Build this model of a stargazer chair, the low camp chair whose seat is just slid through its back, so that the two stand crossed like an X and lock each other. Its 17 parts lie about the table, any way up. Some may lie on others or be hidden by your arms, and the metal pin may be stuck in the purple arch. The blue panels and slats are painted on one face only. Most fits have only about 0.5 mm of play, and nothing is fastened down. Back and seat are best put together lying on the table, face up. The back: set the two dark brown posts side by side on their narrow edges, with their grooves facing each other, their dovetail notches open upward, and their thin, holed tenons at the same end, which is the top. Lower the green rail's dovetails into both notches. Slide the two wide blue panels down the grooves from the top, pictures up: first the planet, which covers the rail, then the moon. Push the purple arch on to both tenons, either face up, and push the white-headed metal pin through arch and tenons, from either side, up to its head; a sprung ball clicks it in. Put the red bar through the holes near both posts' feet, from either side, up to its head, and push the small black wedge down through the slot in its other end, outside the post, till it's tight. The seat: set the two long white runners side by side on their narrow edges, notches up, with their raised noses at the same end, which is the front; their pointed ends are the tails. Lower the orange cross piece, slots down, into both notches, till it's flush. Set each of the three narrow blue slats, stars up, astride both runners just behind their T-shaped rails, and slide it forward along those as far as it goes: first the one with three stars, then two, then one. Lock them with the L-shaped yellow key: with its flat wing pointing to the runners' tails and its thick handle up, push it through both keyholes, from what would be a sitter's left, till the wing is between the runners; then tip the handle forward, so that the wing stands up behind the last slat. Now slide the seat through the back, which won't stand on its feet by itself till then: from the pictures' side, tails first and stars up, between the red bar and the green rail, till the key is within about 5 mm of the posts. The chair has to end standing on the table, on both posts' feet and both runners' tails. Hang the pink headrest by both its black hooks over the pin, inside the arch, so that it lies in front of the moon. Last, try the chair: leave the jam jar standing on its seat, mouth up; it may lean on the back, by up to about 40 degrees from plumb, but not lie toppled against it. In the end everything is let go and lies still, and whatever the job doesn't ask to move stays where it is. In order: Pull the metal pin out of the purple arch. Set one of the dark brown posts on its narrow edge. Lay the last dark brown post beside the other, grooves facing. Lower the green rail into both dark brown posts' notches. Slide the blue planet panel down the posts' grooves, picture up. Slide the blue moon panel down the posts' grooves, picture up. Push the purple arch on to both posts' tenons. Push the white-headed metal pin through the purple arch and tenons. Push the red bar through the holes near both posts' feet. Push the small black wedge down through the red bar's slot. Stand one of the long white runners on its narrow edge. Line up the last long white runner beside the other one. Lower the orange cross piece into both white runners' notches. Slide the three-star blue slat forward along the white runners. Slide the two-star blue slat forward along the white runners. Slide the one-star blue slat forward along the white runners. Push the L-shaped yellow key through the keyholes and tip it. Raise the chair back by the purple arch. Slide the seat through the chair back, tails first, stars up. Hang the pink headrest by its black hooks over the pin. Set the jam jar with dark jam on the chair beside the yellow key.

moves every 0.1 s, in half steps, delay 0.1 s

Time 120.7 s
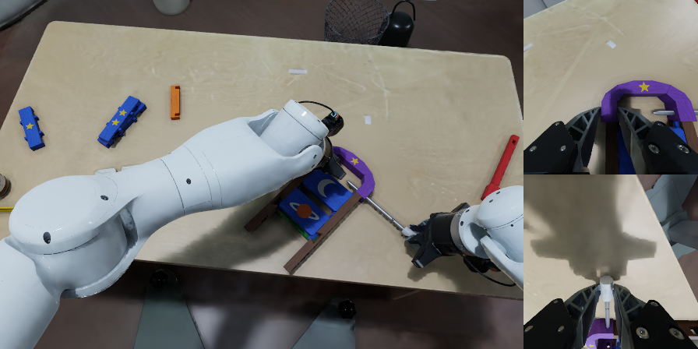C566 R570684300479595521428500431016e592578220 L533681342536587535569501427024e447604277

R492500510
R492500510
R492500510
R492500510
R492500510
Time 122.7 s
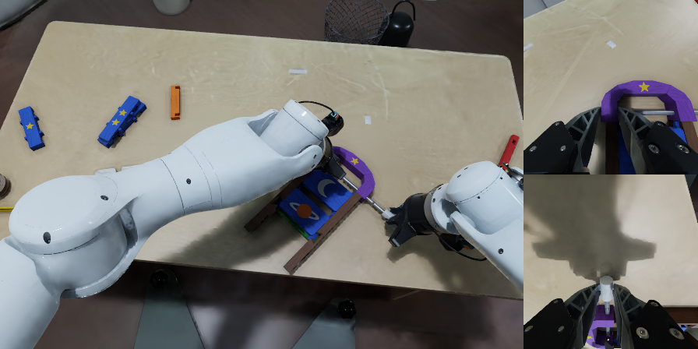C566 R562683309479596521428500431016e589580228 L533681342536587535569501427024e447604277

R490500512
R492500510
R497500505
hold
hold
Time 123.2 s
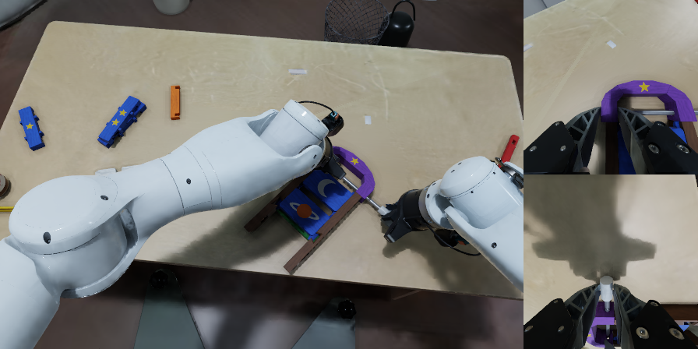C566 R560684310479596521428500431016e588580230 L533681342536587535569501427024e447604277

hold
R497500505
R493500507
R494500509
R493500507
R493498507
R492498510502498502490
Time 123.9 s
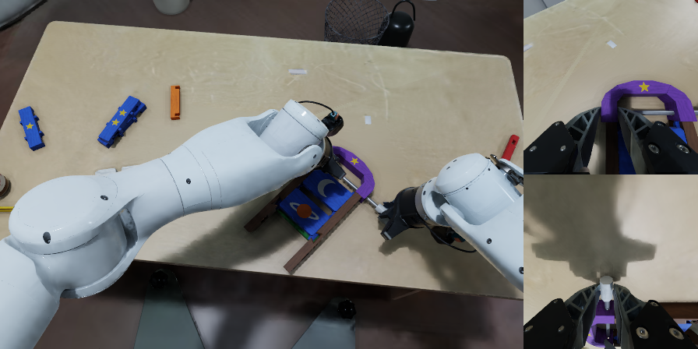C566 R559684311480596521427500431016e588581231 L533681342536587535569501427024e447604277

R492498510
R492498510
R490498510
R490498510
R492498510502502500490
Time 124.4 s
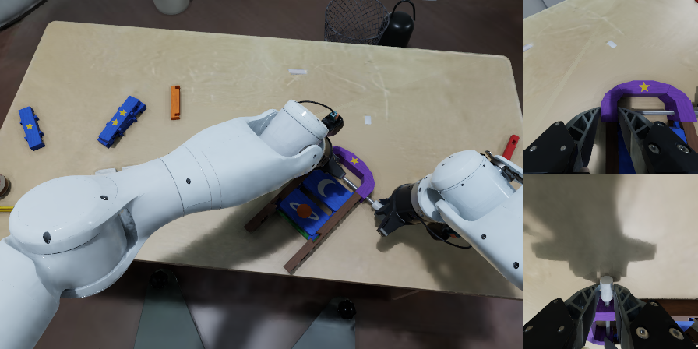C566 R557684313479595522428500431016e587581233 L533681342536587535569501427024e447604277

R492498510
R492498510
R492498510
R494498509
R494498509
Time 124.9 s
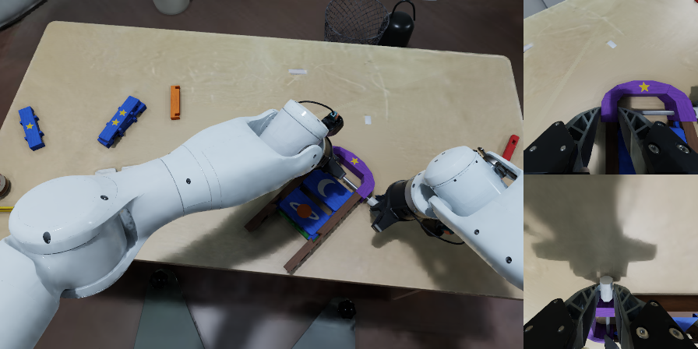C566 R555684315479595522427500431016e586582234 L533681342536587535569501427024e447604277

R494498509
R494498509
R494498509
R492498510
R490496512502498502490
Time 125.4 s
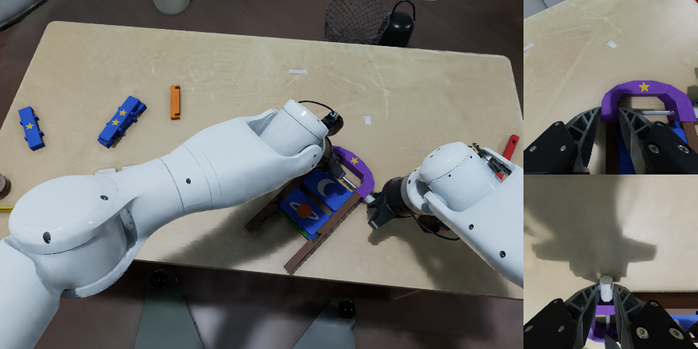C566 R554684317480595522427500432016e585582236 L533681342535587535569501428024e447604277

R486492511503494504490
R487492508503494504490 L504500497
R487492508 L503500495
R489492506 L503500495
R489492506 L505500495
